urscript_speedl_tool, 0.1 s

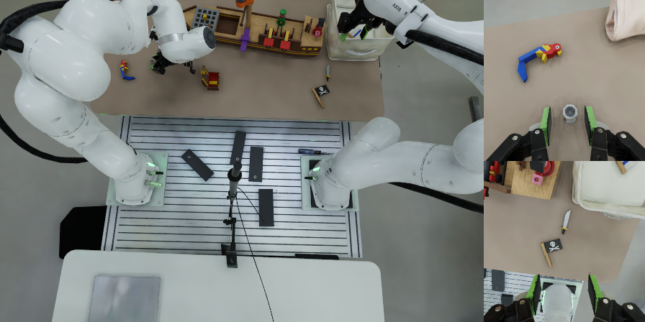R 371 750 617, 0 100 0, 99 0 15, 62. L -350 971 664, -76 63 17, 23 1 97, 45. Camera 1003, 1 97 25, 100 -1 0

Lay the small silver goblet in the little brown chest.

speedl(in_tool([0.000, 0.000, 0.000, 0.00, 0.00, 0.00]), a=5) # right
rq_move(72) # right
speedl(in_tool([0.000, -0.005, 0.004, 0.00, 0.00, 0.00]), a=5) # left
rq_move(125) # left
